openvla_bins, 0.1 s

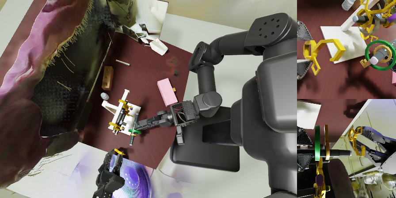R -54 129 704, -93 30 22, -33 -39 -86, 14. L -160 267 740, 11 -57 81, 79 54 28, 34. Camera 859, 0 -26 -97

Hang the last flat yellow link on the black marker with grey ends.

120 136 129 129 118 137 0 123 130 127 128 145 108 0
